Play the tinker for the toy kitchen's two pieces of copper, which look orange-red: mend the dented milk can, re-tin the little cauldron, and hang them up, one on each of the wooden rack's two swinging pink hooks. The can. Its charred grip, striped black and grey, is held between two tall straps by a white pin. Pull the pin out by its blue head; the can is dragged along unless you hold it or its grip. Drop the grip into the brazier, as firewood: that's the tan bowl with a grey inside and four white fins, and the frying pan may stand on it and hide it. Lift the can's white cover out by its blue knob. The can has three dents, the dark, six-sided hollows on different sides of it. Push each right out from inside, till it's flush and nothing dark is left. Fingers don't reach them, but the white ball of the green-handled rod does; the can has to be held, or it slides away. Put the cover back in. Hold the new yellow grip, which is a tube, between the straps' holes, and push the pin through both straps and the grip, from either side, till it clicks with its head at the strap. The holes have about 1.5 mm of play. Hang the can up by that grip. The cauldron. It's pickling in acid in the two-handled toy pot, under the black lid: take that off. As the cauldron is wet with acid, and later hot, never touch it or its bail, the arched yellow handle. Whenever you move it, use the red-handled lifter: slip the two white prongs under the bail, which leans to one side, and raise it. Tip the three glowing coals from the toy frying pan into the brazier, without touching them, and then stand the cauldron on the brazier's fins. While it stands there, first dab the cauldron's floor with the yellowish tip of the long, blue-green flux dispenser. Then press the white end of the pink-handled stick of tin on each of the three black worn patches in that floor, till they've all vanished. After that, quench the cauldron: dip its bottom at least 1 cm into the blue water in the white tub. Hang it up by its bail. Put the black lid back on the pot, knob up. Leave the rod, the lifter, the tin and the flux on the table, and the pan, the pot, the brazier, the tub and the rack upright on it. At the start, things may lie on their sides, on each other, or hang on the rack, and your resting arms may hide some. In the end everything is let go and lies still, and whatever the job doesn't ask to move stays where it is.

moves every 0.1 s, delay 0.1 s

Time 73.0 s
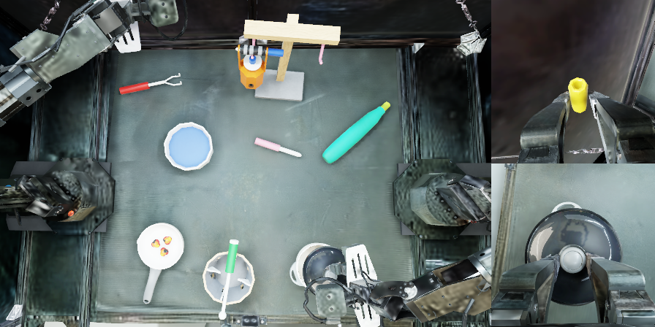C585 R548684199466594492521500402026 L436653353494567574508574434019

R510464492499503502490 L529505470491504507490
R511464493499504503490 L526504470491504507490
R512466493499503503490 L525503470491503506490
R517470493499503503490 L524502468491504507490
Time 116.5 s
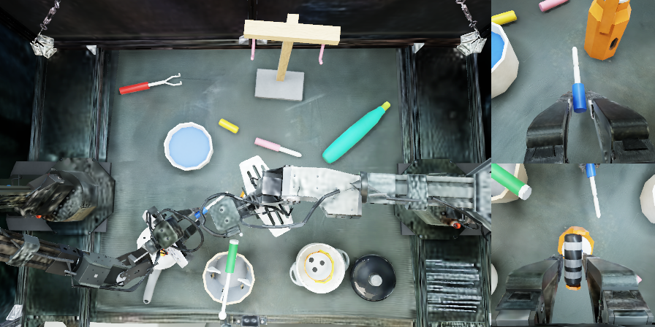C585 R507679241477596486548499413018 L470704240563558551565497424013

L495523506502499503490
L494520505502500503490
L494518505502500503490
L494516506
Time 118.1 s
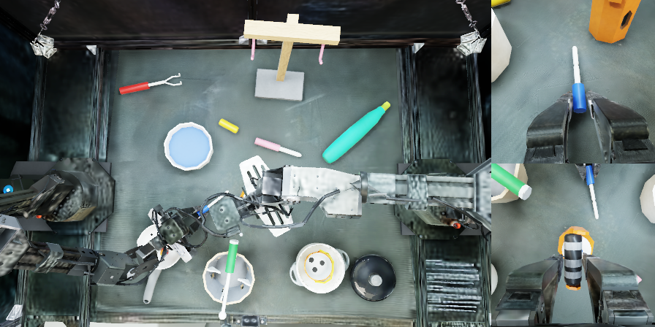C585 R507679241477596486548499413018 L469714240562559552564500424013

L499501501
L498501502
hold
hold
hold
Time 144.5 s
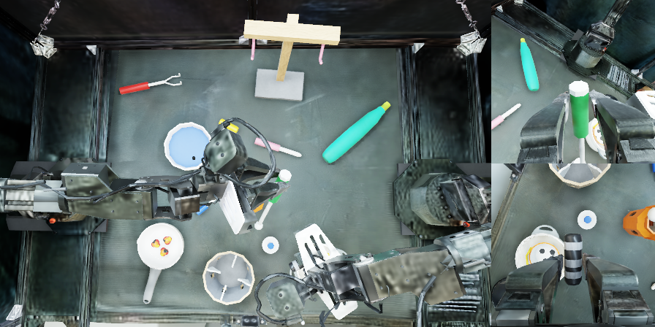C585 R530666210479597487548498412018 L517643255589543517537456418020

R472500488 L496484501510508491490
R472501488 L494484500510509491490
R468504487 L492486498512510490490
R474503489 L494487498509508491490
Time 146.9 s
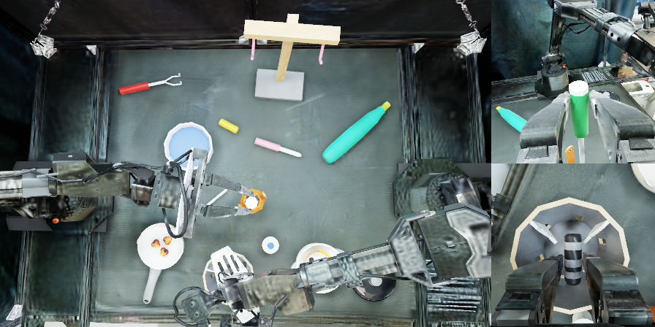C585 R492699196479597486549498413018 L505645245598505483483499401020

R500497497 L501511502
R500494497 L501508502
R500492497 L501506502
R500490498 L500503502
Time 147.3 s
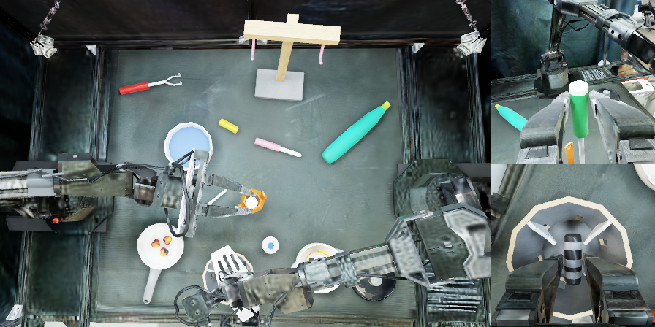C585 R492701196479597486549498413018 L506647245598505483483499401020

R501490497 L500502502
R501490497 L500503502
R500491497 L500502502
R499489497
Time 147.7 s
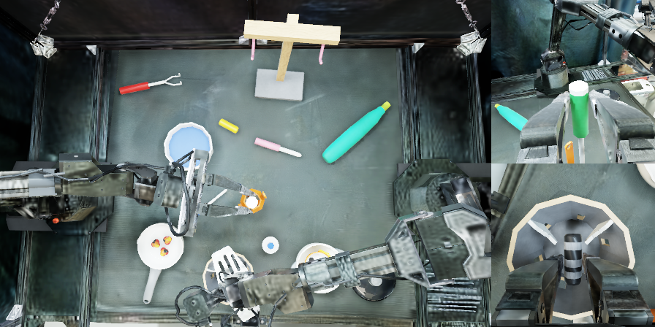C585 R493701196479597486549498413018 L506647245598505483483499401020

R499491499
R499493500
R499496501
hold
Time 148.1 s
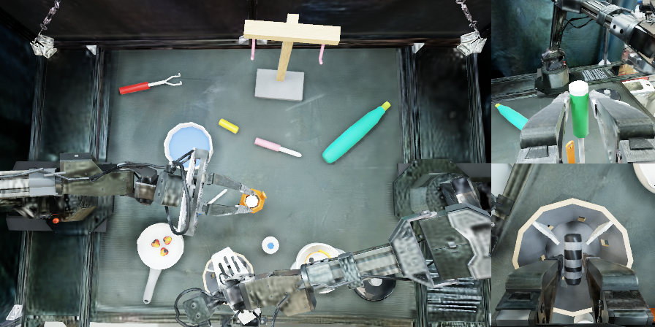C585 R493699195478596486549498413018 L506648246599505483484499401020

hold
hold
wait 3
R500500500500499500534
R500500500500500500534
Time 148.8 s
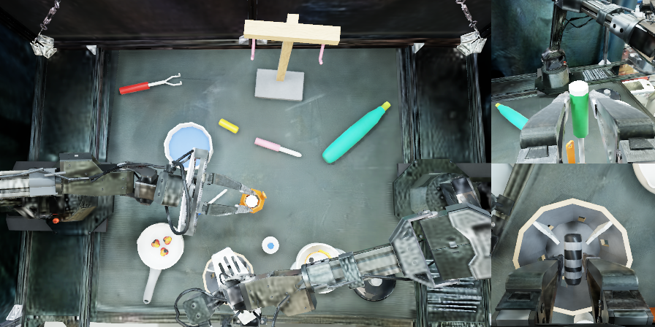C585 R493699195478596486549498413022 L505648246599505484484499401020

R499500501500500500527
R500500500500500500508
hold
hold
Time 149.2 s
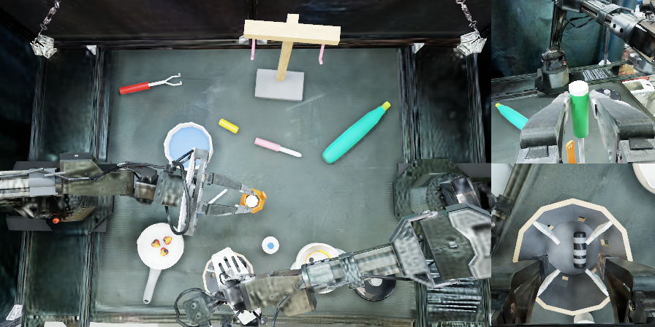C585 R493699195478596486549498413051 L505648246599505484484499401020

hold
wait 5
R500483500
R499468500
R504450509501501503500
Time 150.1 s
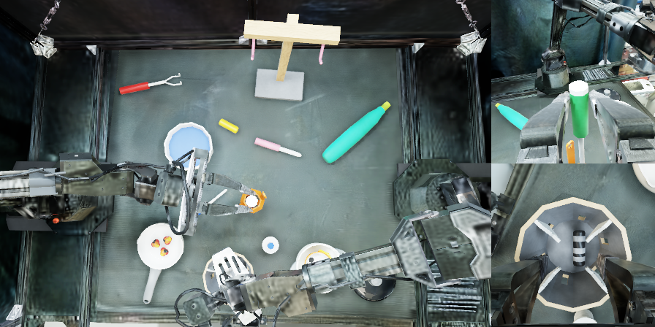C585 R493696195479597486549498413051 L505648246599505484484499401020

R509441516501503505500
R517442527502505507500
R525451538503507507500
R531458542504507507500
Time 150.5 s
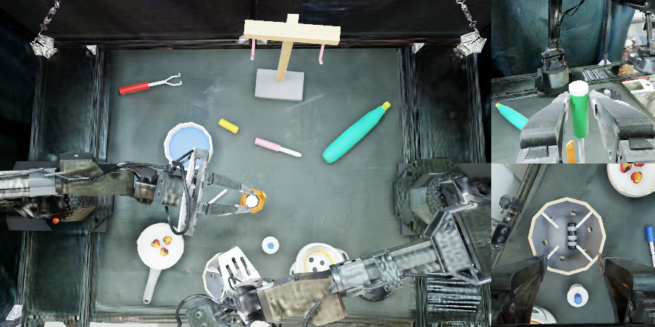C585 R498676201472595488547503412051 L505648246599505484484499401020

R534462543504507508500
R532471537504507506500
R528480532503506505500
R525485529503505504500
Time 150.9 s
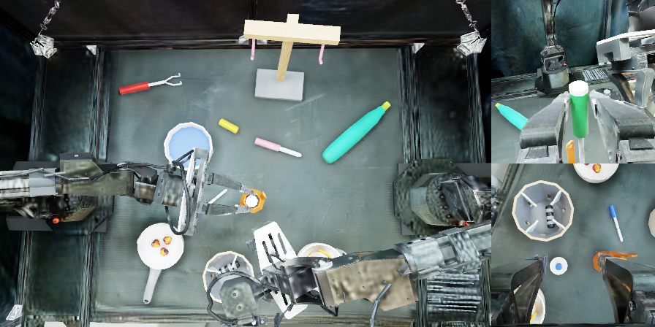C585 R509662214461592494539511409051 L505648246599505484484499401020

R517493522502504503500
R515495525503506504500
R516496529503507505500
R518493534504507506500
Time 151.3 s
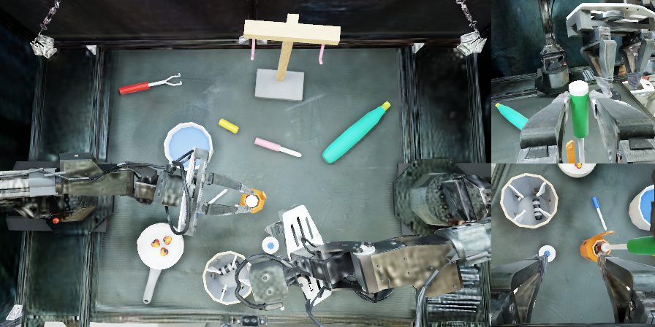C585 R516657222454589498534515407051 L505648246599505484484499401020

R513497526503506504500
R509499528503507505500
R509499533504508506500
R510498540505509508500
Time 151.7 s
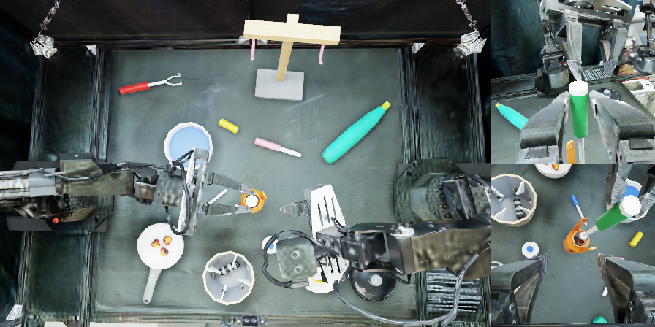C585 R521652231446584505525521406051 L505648246599505484484499401020

R506501529503507505500
R503501530504507506500
R503502534504508507500
R503501539505508508500
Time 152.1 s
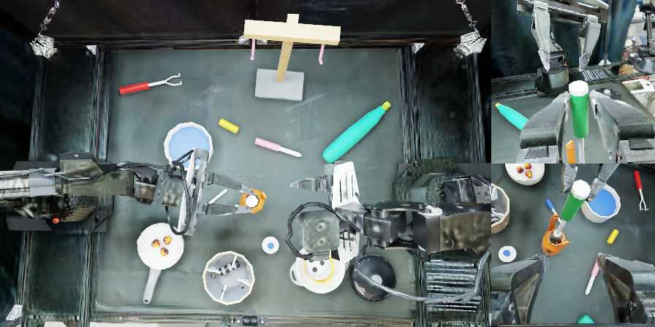C585 R523649242438577513514527405051 L505648246599505484484499401020

R502500541505509509500
R501500542506509510500
R500500537506508509500
R502499538507507510500
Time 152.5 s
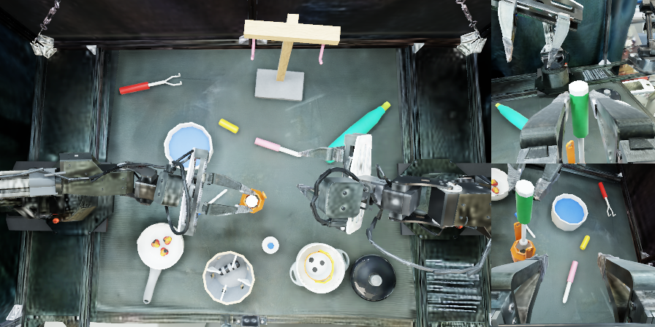C585 R524646256429566524500534406051 L505648246599505484484499401020

R503499539507507510500
R504500536507506509500
R507500536507505510500
R509499537509504511500
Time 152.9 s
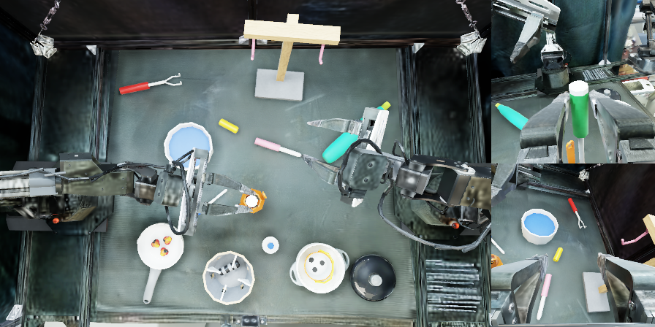C585 R525642268421551535487541410051 L505648246599505484484499401020

R508501531507504509500
R509506527509501509500
R510511526510497510500
R504524517509491507500
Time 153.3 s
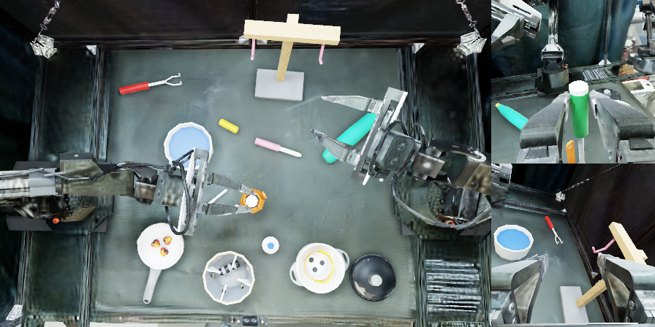C585 R529639279415532541477547415051 L505648246599505484484499401020

R496538506505486503500
R485546492499484498500
R479550487496484494500
R475551485494485492500
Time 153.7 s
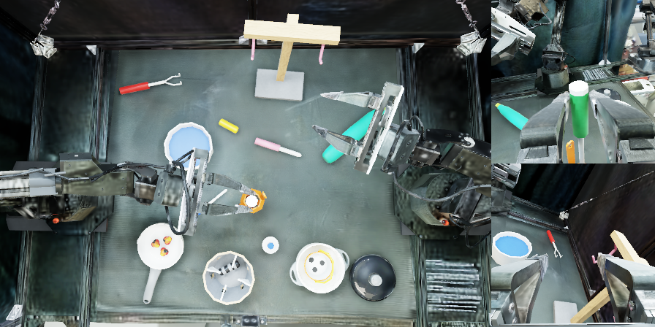C585 R529646280407522530485552416051 L505648246599505484484499401020

R483538492494491493500
R485538493493493493500
R482542490492492492500
R479548486490489491500
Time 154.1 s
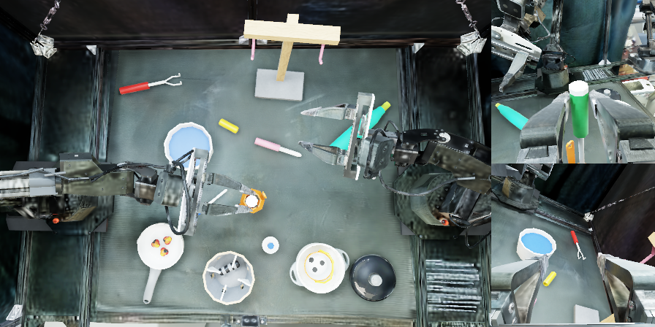C585 R524656275405528516499549413051 L505648246599505484484499401020

R484538489492492493500
R485537487492492494500
R484539483491490493500
R482544478489488492500
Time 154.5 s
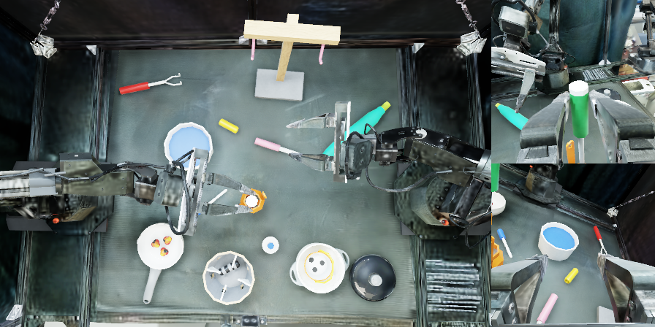C585 R520666270406535504512542410051 L505648246599505484484499401020

R487533486492492494500
R489533484492492495500
R489537480490491494500
R489541477489489493500
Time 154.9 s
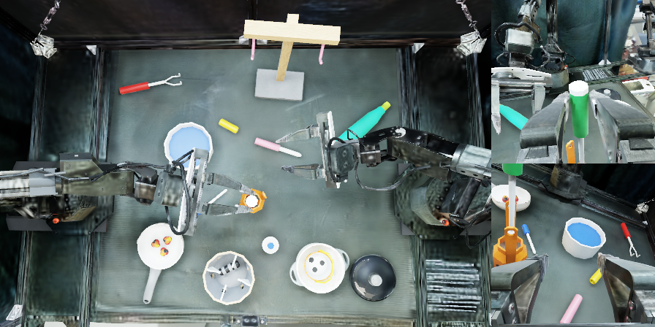C585 R517675264409539490524534409051 L505648246599505484484499401020

R491542474488489492500
R493540475488489493500
R495538477489490493500
R496529484491493494500
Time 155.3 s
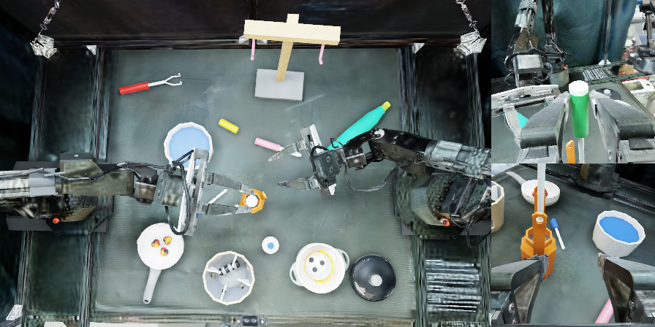C585 R516686255414543474538522410051 L505648246599505484484499401020

R498525485492495495500
R499523486492495495500
R500523486493496495500
R500521489494496496500
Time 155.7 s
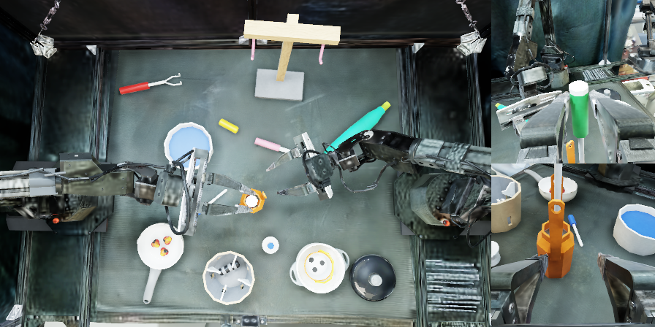C585 R516691251417544465544513411051 L505648246599505484484499401020

R500520490495497496500
R500518491495497496500
R500517492495498496500
R500516492495498496500
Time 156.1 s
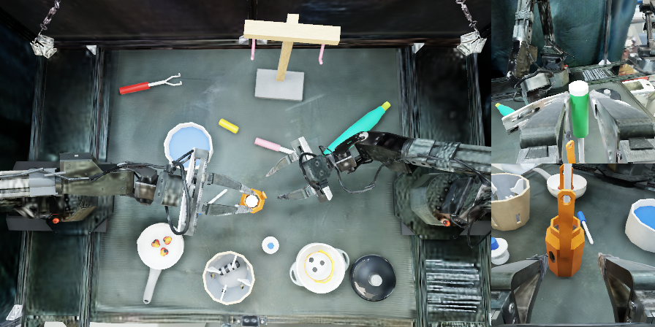C585 R517694248419544460548509413051 L505648246599505484484499401020

R500516492495497496500
R500514494496498497500
R500512496497499497500
R499511498
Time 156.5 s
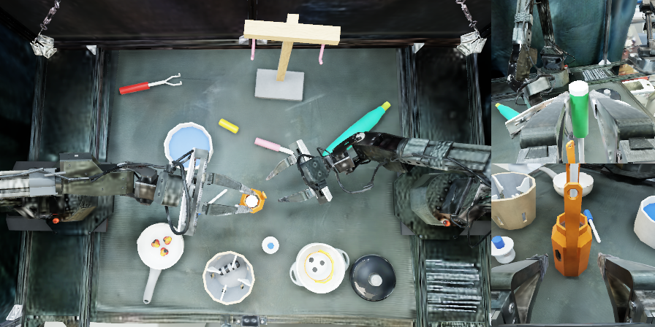C585 R517695246421544457550506414051 L505648246599505484484499401020

R500511498498500498500
R499510498
R500510498498500497500
R500508498
R500505499
